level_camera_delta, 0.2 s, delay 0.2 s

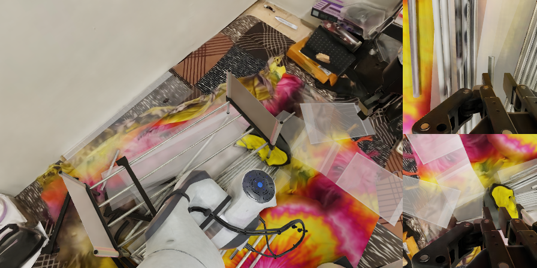R 382 509 305, 1 100 -1, -90 1 -43, 16. L 86 838 154, -7 100 6, -78 -9 61, 22. Camera 890, 0 90 44, 100 0 0

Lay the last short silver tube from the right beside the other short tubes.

R500500500500500500501 L500521502500500500501
